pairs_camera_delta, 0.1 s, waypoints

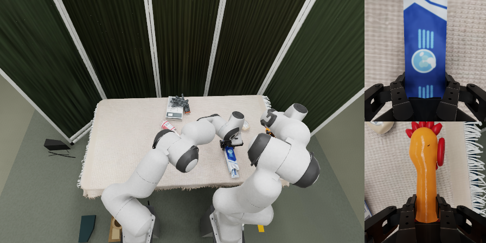R 562 113 1228, -4 54 84, 99 15 -5, 27. L 313 182 1338, 0 67 74, -99 9 -8, 52. Camera 1245, 3 -54 -84

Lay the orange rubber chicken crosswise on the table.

R: position x=+0 y=+0 z=+0 rotation rx=-0.3 ry=+0.3 rz=+0.3 grip=-27 | L: position x=+3 y=+1 z=+5 rotation rx=-0.2 ry=+0.9 rz=+1.8 grip=-40
